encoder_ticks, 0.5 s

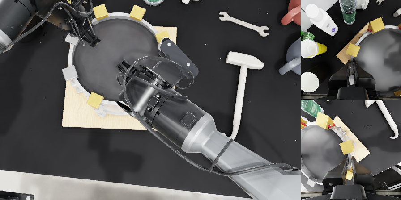R joints 54 106 -90 -15 71 100, 273 -11 137, 29 -1 -96, -63 -75 -18, 9. L joints -22 107 -95 -6 66 25, 402 134 137, 20 -19 -96, -69 -72 0, 7. Camera 101 -26 800, 22 2 -97, 8 -100 0
2662,3252,1023,1874,2856,3191,9,1797,3262,966,1985,2804,2329,7

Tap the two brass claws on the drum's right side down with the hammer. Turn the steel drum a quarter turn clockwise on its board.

2664,3245,1021,1892,2847,3218,31,1798,3264,963,1976,2798,2365,31
